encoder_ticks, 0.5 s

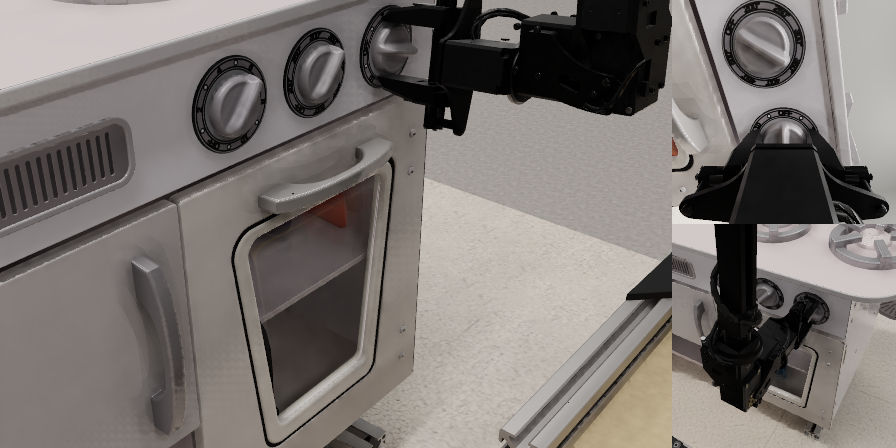R joints -8 33 65 -7 -91 -82, 308 -24 325, 100 0 -8, 8 -20 98, 38. Camera -29 448 510, 56 -66 -49, -76 -65 0
1962,2426,2785,1972,1012,1117,38

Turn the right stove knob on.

1947,2449,2781,1959,986,410,32
